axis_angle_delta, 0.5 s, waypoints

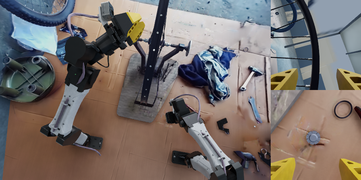R 230 -183 83, 17 6 -98, 34 -94 0, 54. L 407 67 629, 57 -76 32, -30 17 94, 48. Camera 107 27 1021, 25 4 -97, 17 -99 0

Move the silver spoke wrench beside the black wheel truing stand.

right position: 0.0 0.8 -4.7; rotation: 0.33 -0.94 -0.03 10.0; gripper: 5.3
left position: -0.6 -2.7 0.3; rotation: 0.33 -0.26 -0.91 12.3; gripper: 4.7
